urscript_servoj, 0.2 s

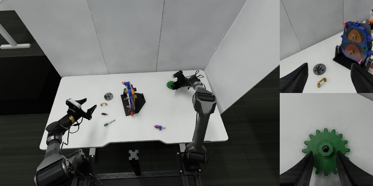R joints -8 134 -94 47 37 -81, 543 -300 34, 50 39 -77, 60 -80 -2, 34. L joints 28 57 -21 90 -55 -55, 276 247 238, 81 -49 -32, -55 -82 -13, 66. Camera -154 -43 970, 56 1 -83, -2 -100 -2
servoj([-0.1459, 2.3382, -1.6410, 0.8157, 0.6386, -1.4198]) # right
rq_move(167) # right
servoj([0.4925, 0.9908, -0.3711, 1.5666, -0.9673, -0.9650]) # left
rq_move(87) # left

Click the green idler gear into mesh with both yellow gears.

servoj([-0.1323, 2.3625, -1.6605, 0.8316, 0.6083, -1.4172]) # right
rq_move(86) # left
